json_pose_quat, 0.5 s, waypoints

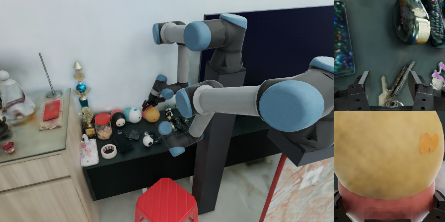R 297 -752 210, 39 -7 -92, 82 48 31, 84. L 234 -424 208, -24 -58 -78, -95 -2 31, 46. Camera 562 623 1212, -24 -77 -59, -96 29 0
{"right": {"position": [0.297, -0.752, 0.210], "rotation": [0.189, 0.502, 0.841, 0.073], "gripper": 0.084}, "left": {"position": [0.234, -0.424, 0.208], "rotation": [0.315, 0.706, -0.626, 0.108], "gripper": 0.046}}

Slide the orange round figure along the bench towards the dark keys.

{"right": {"position": [0.295, -0.751, 0.206], "rotation": [0.184, 0.505, 0.840, 0.072], "gripper": 0.085}, "left": {"rotation": [0.315, 0.706, -0.626, 0.109], "gripper": 0.038}}
